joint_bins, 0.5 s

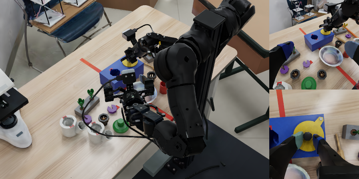R joints 21 -1 -22 70 8 -31 -45, 382 -78 95, 57 -8 -82, -14 -99 0, 19. L joints 43 -33 -9 120 -22 -25 -10, 215 128 239, 79 -59 -20, -59 -80 2, 100. Camera -372 735 1126, 45 -50 -74, -74 -67 0

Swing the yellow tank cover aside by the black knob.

115 154 129 152 143 164 124 48 128 128 128 128 128 128 128 255
